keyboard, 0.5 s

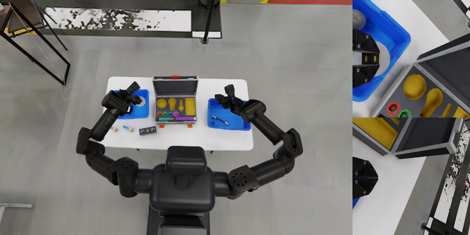R 279 1130 530, -34 71 62, 88 0 48, 0. L -269 1145 512, 30 89 34, 63 9 -77, 20. Camera 1330, 0 95 32, 100 0 0

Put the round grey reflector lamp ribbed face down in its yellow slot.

L> d61 r64 s7 i4 q11 l1 x14
